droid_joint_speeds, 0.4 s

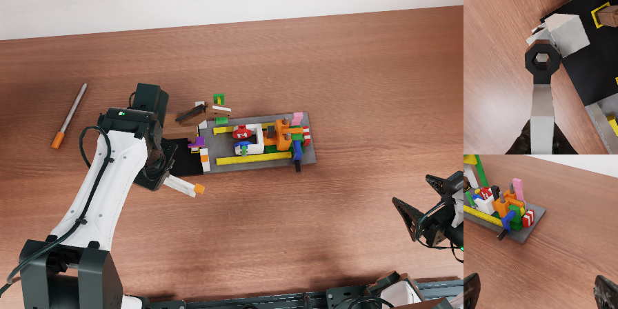R joints -66 61 44 -78 -64 -96, 192 -302 219, 79 41 -44, 46 -89 0, 78. L joints -13 95 73 -67 0 -74, 290 187 133, 0 0 -100, 88 -47 0, 7. Camera 49 61 910, 33 -4 -94, -8 -100 1

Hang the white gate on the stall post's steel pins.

[0.00, 0.00, 0.00, 0.00, 0.00, 0.00, 0.18, 0.00, 0.01, -0.08, 0.08, 0.01, 0.00, 1.00]
